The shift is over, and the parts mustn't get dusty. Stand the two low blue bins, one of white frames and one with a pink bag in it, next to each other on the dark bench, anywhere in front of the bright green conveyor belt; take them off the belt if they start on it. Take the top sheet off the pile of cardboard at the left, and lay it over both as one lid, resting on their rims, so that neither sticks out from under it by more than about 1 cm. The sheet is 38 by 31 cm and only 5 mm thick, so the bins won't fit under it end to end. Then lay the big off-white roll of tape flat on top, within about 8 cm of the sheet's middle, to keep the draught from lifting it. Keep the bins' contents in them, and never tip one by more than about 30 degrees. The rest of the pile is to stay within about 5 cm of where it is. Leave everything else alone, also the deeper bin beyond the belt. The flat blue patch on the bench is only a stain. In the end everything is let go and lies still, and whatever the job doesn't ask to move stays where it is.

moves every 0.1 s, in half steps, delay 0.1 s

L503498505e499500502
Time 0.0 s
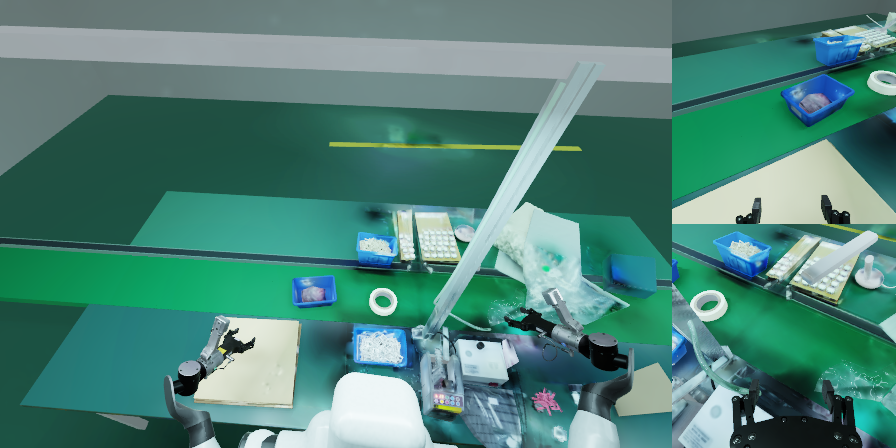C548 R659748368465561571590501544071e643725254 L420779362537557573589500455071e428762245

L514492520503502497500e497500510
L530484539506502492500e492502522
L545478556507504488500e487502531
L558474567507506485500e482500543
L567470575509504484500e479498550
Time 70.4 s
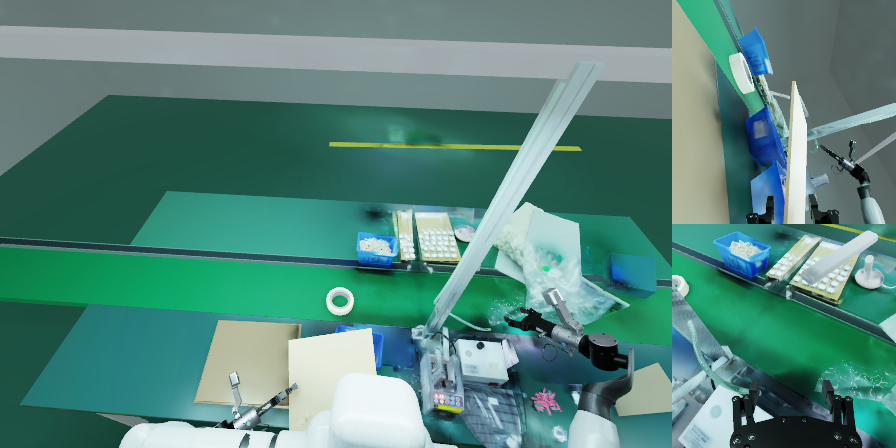C548 R659748368465561571590501544071e643725254 L469795324582496556512403477041e394722273

hold
hold
hold
hold
hold
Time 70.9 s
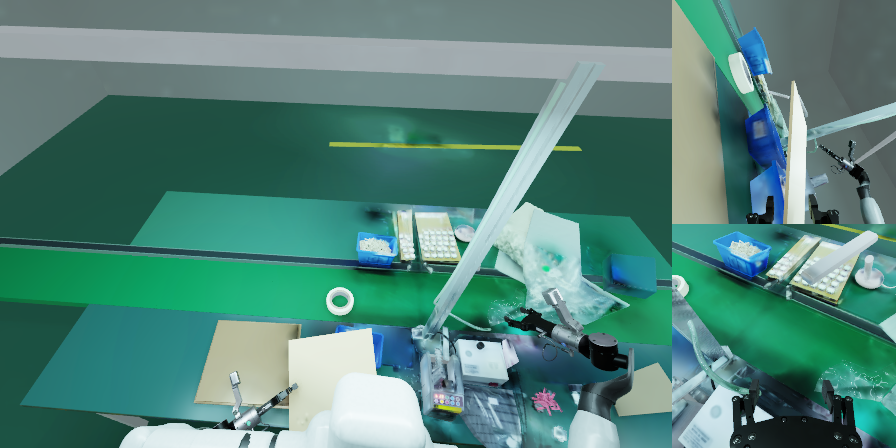C548 R659748368465561571590501544071e643725254 L469795324582496557511403477041e394722271

hold
hold
hold
L500500500501502498460
L500500500501502498460
L500498500500500500473
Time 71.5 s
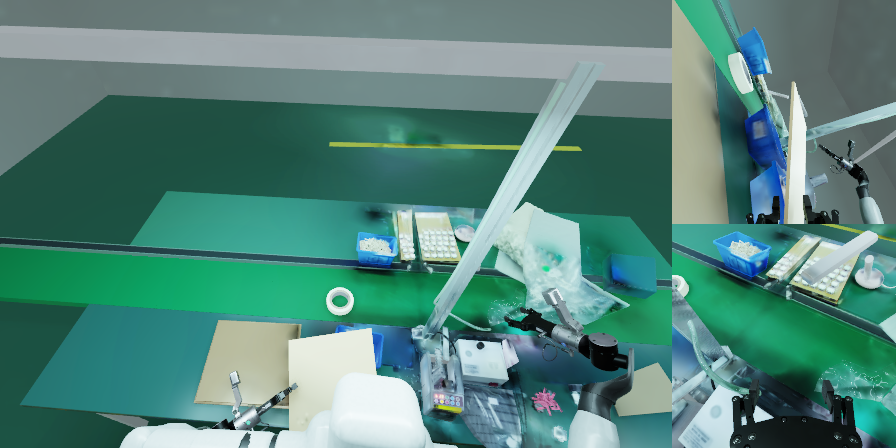C548 R659748368465561571590501544071e643725254 L469795324583496556511403477018e394723271

L500498500500500500492
L500500500500500500493
L500502500500500500493
L506484515490500499493
L510468529480502496493
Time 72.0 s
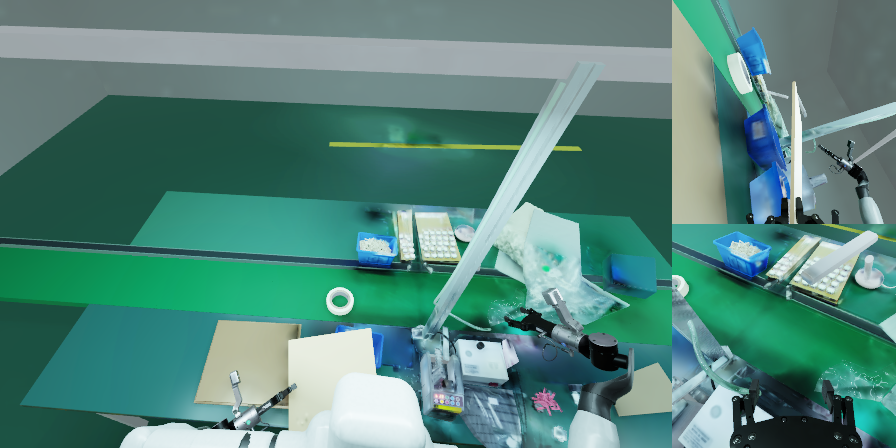C548 R659748368465561571590501544071e643725254 L469795325583497556511403479008e394722272

L515452541477504493494
L514448548475502495500
L526450553481508495500
L537460555486514498500
L536466554490512497497
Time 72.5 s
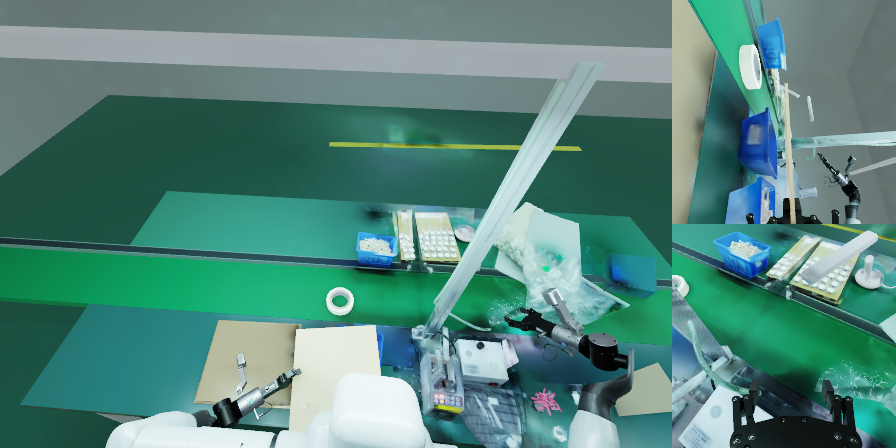C548 R659748368465561571590501544071e643725254 L474786335585507552507400501004e392713273

L540478552497516497497
L548494551500522500497
L549496557503522500497
L532494540504514498497
L521508528504508498497
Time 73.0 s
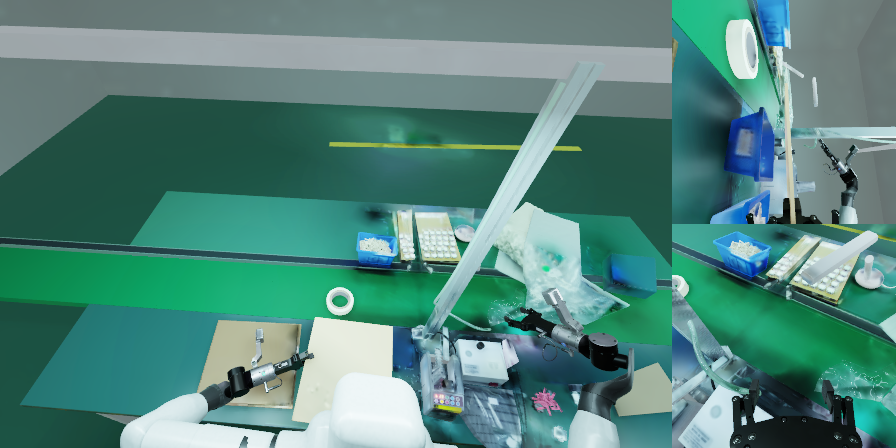C548 R659748368465561571590501544071e643725254 L485784347593509537508400504004e394720278

L519524521500508500497
L520524522500508500497
L516518521501508498497
L510508513
L505508507
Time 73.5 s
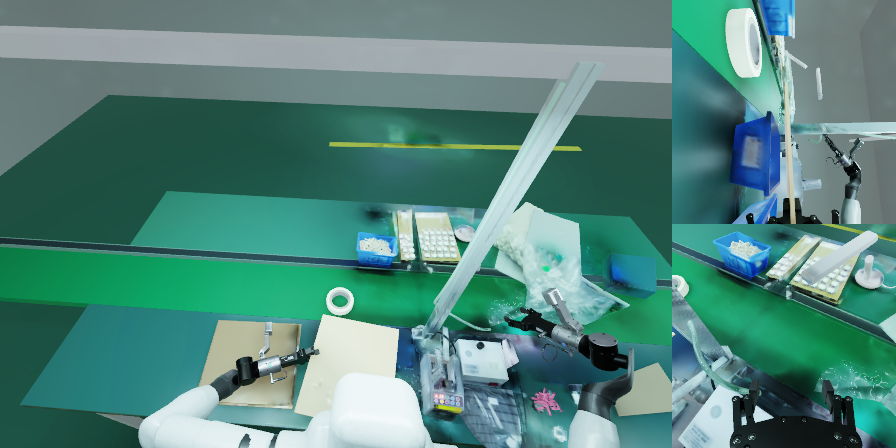C548 R659748368465561571590501544071e643725254 L489790351595509530508400503004e398729282

L502512501
L502512501
L500510500
L500508500
L500508500
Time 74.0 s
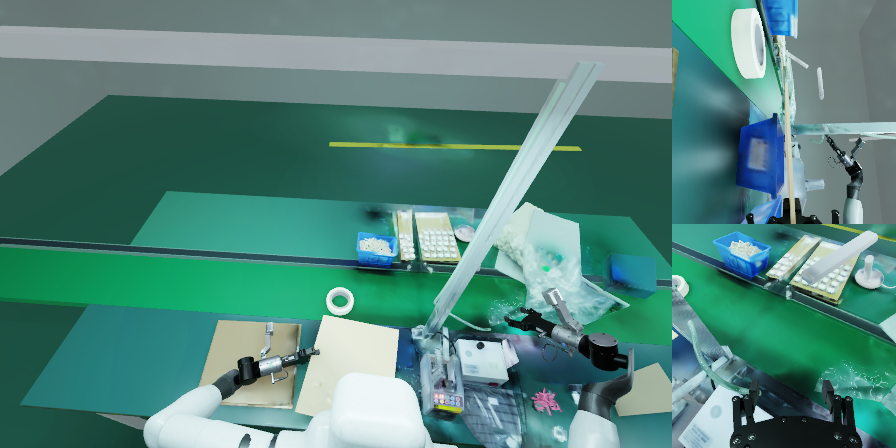C548 R659748368465561571590501544071e643725254 L489793352595509530508400503004e399731283

L503508500
L503510500
L501510498
L500506497
L500506497
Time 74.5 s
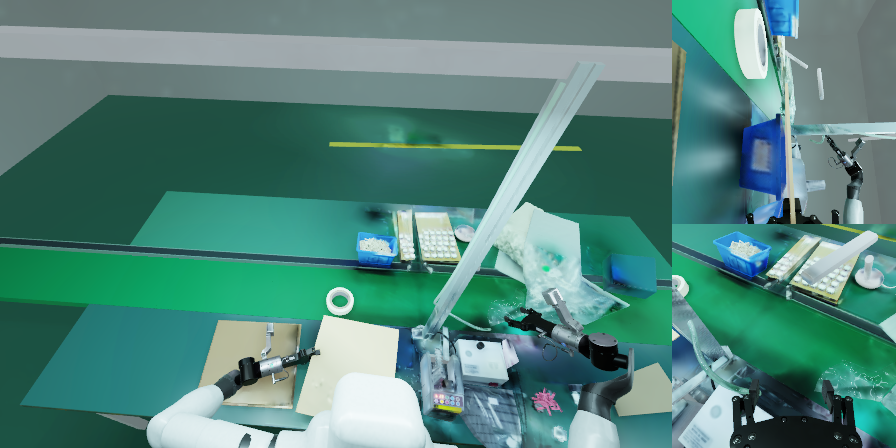C548 R659748368465561571590501544071e643725254 L489794352595508530507400503004e400733284

L500504497
L500504497
L500504497
L500504497
L500504497
hold
L498502499499500502540
L498502499499500502540
L500494503501500498539
L502494504501500498520
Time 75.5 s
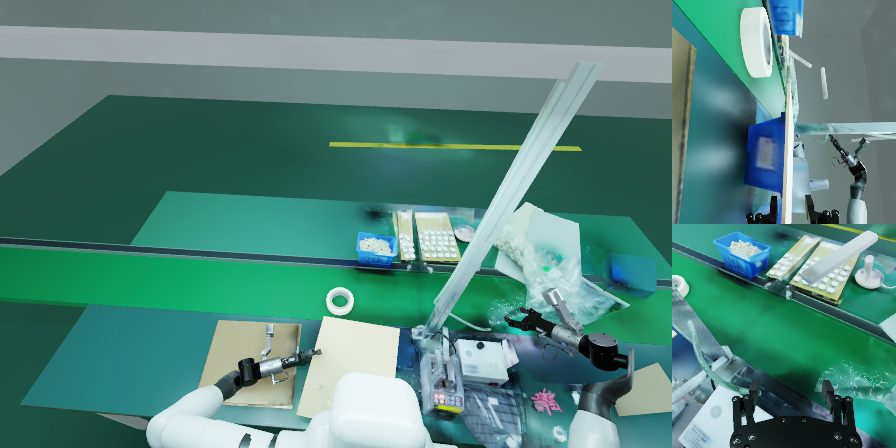C548 R659748368465561571590501544071e643725254 L489796351595509529509400503039e400733283

L500496503501500498508
L500496503
hold
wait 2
L471500491
L442500482
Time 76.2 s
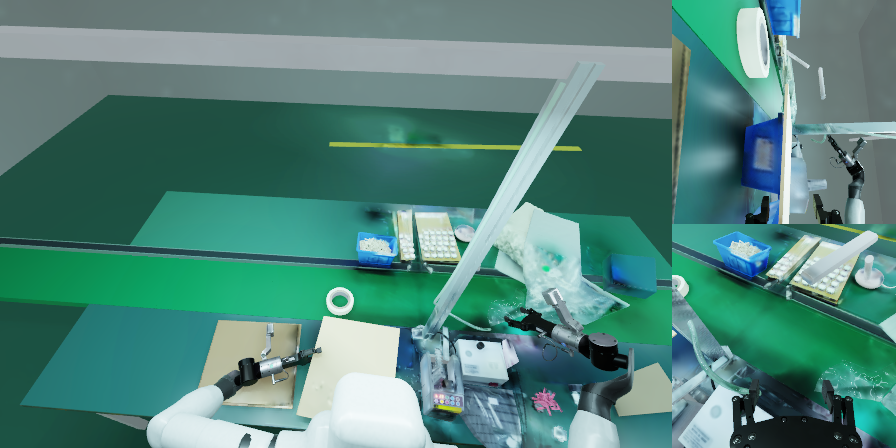C548 R659748368465561571590501544071e643725254 L489795351595508529507400503052e400732283

L421498476
L418490473
L443458484499498504500
L472432492
L502428520509500518500
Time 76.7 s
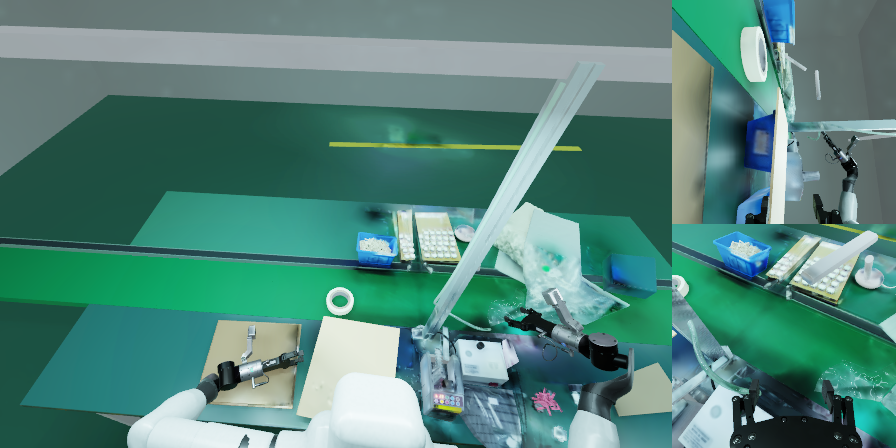C548 R659748368465561571590501544071e643725254 L473788347595509530509400503052e395722279

L517442548516502534500
L526450566519502540500
L526466569521500541500
L529476569522502542500
L529480569521502541500
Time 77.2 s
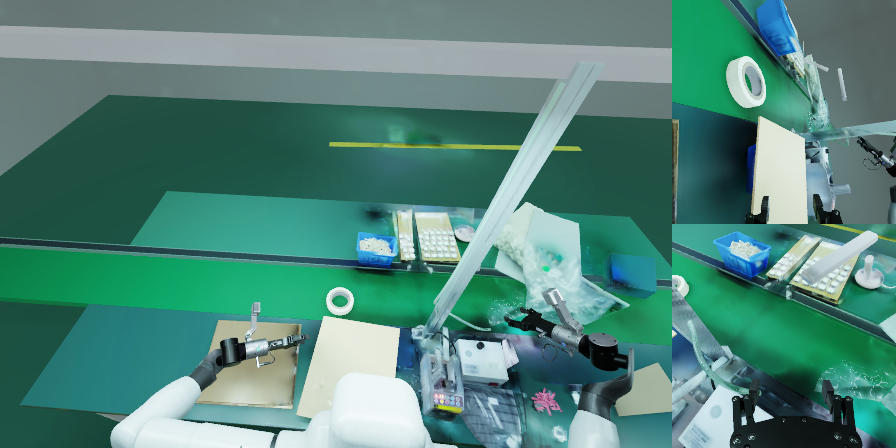C548 R659748368465561571590501544071e643725254 L477779361587537533542410491052e393713278

L531486568522502539500
L533496567521502541500
L534504568519502540500
L536508569520502538500
L534518568521502541500
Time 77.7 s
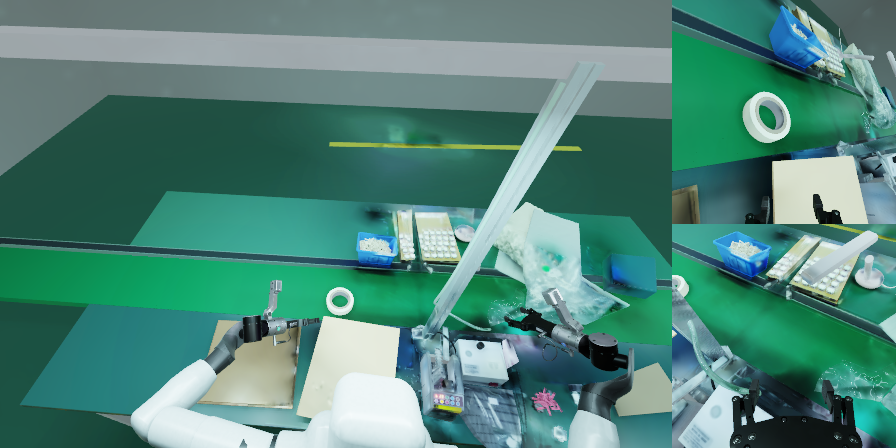C548 R659748368465561571590501544071e643725254 L483781379567562541574437477052e397720288

L534524565518502541500
L535532567519502540500e555554565
L534536568519502540500e564552564
L535542561516500537500
L533542560515500538500
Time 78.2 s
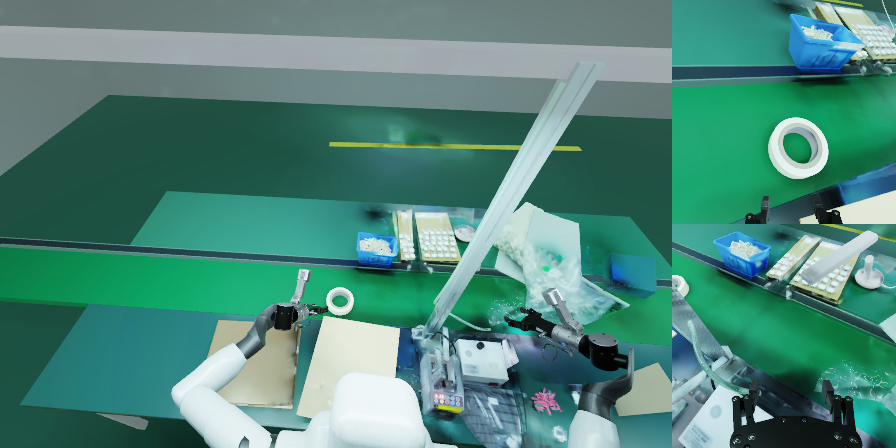C548 R659748368465561571590501544071e643725254 L489789397539575554592476468052e409732303

L530538549511502533500
L526530540511502525500
L512518520505500512500
L507506504
hold
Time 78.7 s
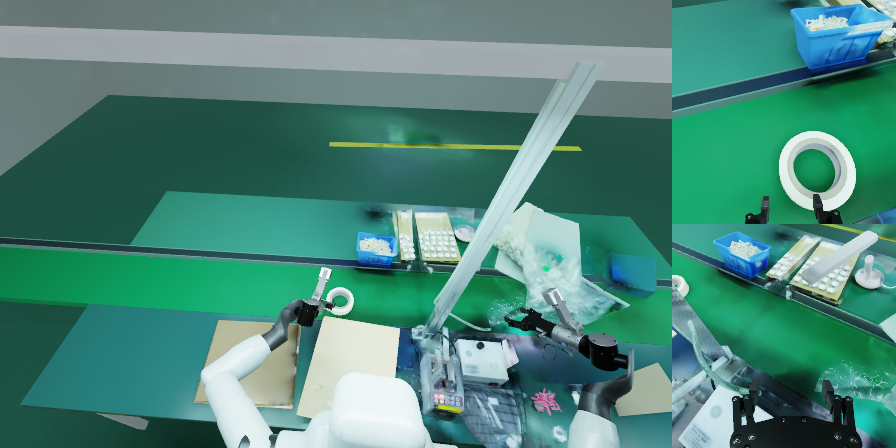C548 R659748368465561571590501544071e643725254 L494796407522577560594499467052e422737314

hold
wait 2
L506522515
L511542530
L514548533
L511540530
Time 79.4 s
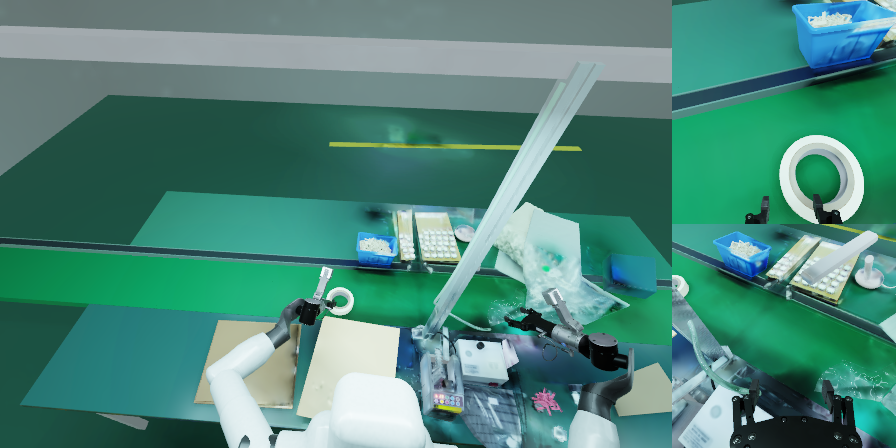C548 R659748368465561571590501544071e643725254 L495802411522577560594499467052e425738315

L509534526
L507526519
L506520515
L504516514
L504514511
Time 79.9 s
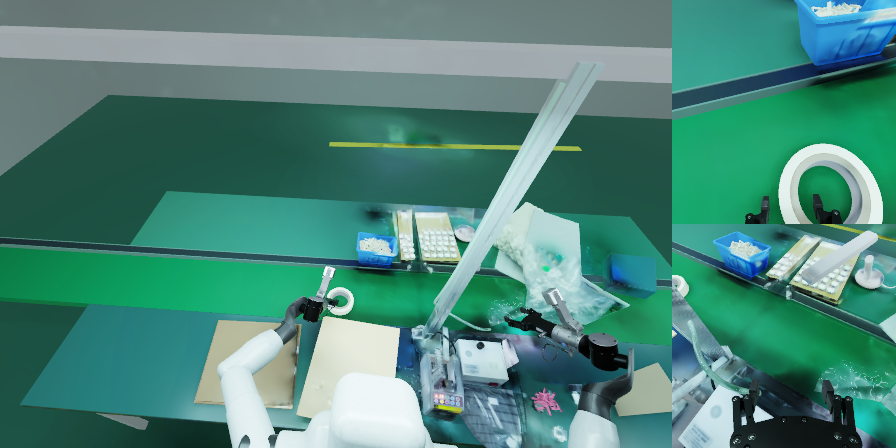C548 R659748368465561571590501544071e643725254 L497809416522577560594499467052e432739319

L504512508
L504510508
L502508507
L503508505
L503508505
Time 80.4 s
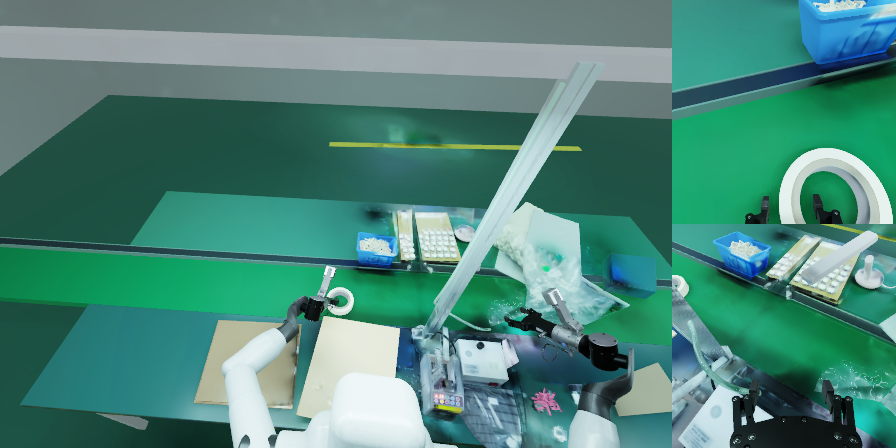C548 R659748368465561571590501544071e643725254 L498812419522577560594499467052e434740320

L503508505
L502504504
hold
hold
hold
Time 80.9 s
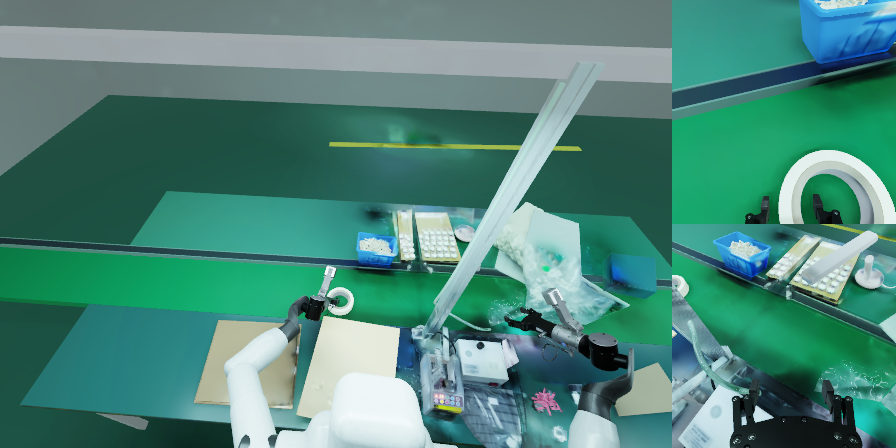C548 R659748368465561571590501544071e643725254 L498813419522577560594499467052e436740321

hold
L500500500502502501460
L500500500500502500460
L500500500500500500461
L497500500500500500475
L497500500500500500475
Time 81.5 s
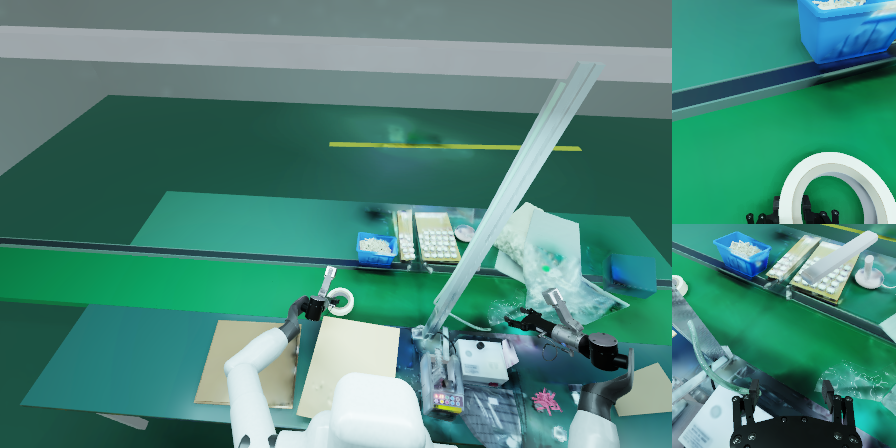C548 R659748368465561571590501544071e643725254 L499813420522577560594499466026e435740321

L500500500500500500475
L500468500
L500434500
L502394507
L503380505
L510408479504510498490
